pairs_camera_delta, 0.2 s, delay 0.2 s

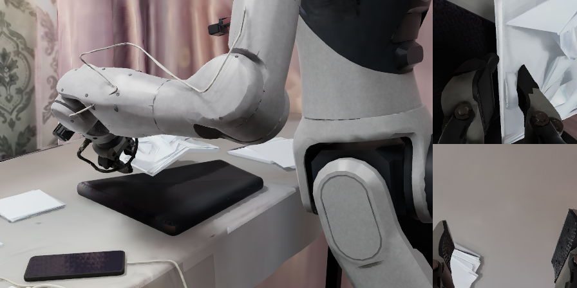R 57 -207 1635, -40 87 29, 36 -14 92, 88. L -186 32 1153, 13 44 89, 52 -79 32, 14. Camera 451, 0 -96 -30

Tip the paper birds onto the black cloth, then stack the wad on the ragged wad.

R: position x=+0 y=+0 z=+0 grip=+1 | L: position x=-18 y=+19 z=-38 rotation rx=-1.2 ry=-0.6 rz=+6.7 grip=-14
